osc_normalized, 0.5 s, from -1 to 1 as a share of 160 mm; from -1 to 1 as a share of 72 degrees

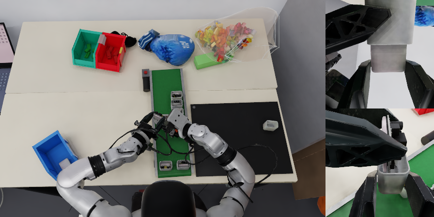R 345 13 125, 44 76 -48, 86 -51 -2, 30. L 350 32 172, 80 -54 -25, 51 84 -17, 37. Camera 30 8 1008, 39 1 -92, 0 -100 -1

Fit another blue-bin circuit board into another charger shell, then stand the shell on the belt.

[0.000, 0.000, 0.000, 0.000, 0.000, 0.000, 0.62, -0.004, -0.013, -0.060, 0.000, 0.000, 0.000, 0.45]
